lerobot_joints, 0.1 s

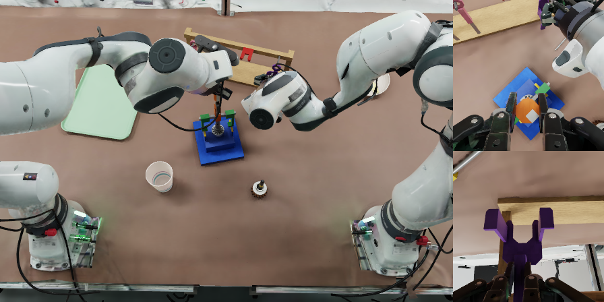R joints 13 23 38 -128 -100 116 -39, 504 -173 151, 83 -22 -51, 25 97 -1, 14. L joints 1 -17 -62 -135 2 153 -32, 318 25 314, 42 -26 -87, -53 -85 -1, 23. Camera -262 6 1100, 44 -1 -90, 1 -100 2
{"right_j1.pos": 13.5, "right_j2.pos": 23.0, "right_j3.pos": 37.8, "right_j4.pos": -128.2, "right_j5.pos": -100.1, "right_j6.pos": 116.5, "right_j7.pos": -39.2, "right_grip.pos": 17, "left_j1.pos": 0.6, "left_j2.pos": -16.7, "left_j3.pos": -61.6, "left_j4.pos": -134.8, "left_j5.pos": 1.8, "left_j6.pos": 153.5, "left_j7.pos": -31.7, "left_grip.pos": 27}

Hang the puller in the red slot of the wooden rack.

{"right_j1.pos": 14.3, "right_j2.pos": 24.3, "right_j3.pos": 37.1, "right_j4.pos": -127.0, "right_j5.pos": -99.9, "right_j6.pos": 114.7, "right_j7.pos": -39.8, "right_grip.pos": 0, "left_j1.pos": 0.6, "left_j2.pos": -16.7, "left_j3.pos": -61.6, "left_j4.pos": -134.8, "left_j5.pos": 1.8, "left_j6.pos": 153.5, "left_j7.pos": -31.7, "left_grip.pos": 0}
